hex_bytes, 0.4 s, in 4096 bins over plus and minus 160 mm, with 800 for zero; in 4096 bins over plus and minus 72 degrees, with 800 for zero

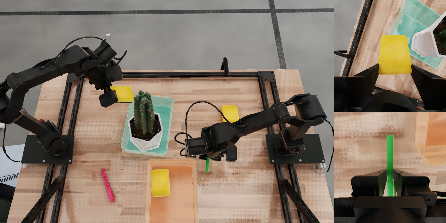R 138 957 279, -4 100 6, -100 -5 8, 10. L -235 841 505, 24 97 4, 34 -5 -94, 61. Camera 1010, -2 90 45, 100 2 0

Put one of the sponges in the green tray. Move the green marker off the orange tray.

7B87F084F7FD7F8840FFF95C84AA9971C944AD864E
